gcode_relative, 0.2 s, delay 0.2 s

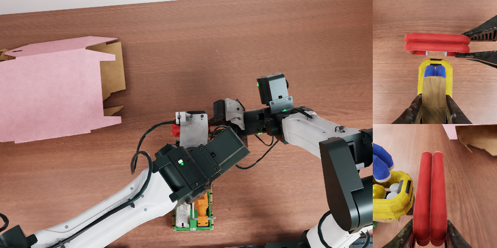R 303 -39 98, 5 91 -41, 100 -6 -2, 23. L 236 6 182, 52 -1 -86, -4 -100 -1, 16. Camera 38 20 909, 33 -1 -94, -7 -100 -1

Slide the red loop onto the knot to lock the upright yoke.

T1 G91 G1 X-6.2 Y0.0 Z-1.0 A-0.1 B0.1 C-0.1 S0.0
T2 G91 G1 X0.0 Y0.0 Z0.0 A0.0 B0.0 C0.0 S13.1
